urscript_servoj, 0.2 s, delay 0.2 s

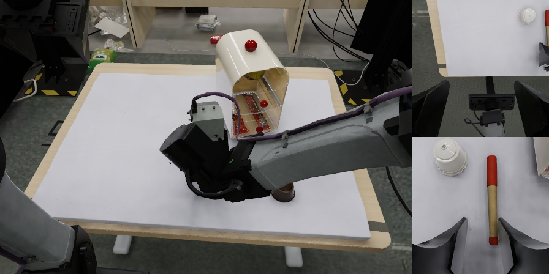R joints 69 123 77 -1 44 38, 272 123 36, 82 21 -52, 24 -97 -2, 40. L joints 10 85 110 -88 5 10, 273 348 308, 46 0 -89, -1 -100 -1, 87. Camera -116 73 557, 66 7 -75, 8 -100 -3
servoj([1.2121, 2.1451, 1.3457, -0.0198, 0.7733, 0.6630]) # right
rq_move(137) # right
servoj([0.1744, 1.4850, 1.9194, -1.5290, 0.0806, 0.1681]) # left
rq_move(0) # left

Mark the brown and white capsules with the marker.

servoj([1.1953, 2.1436, 1.3025, 0.0023, 0.7434, 0.6367]) # right
rq_move(139) # right
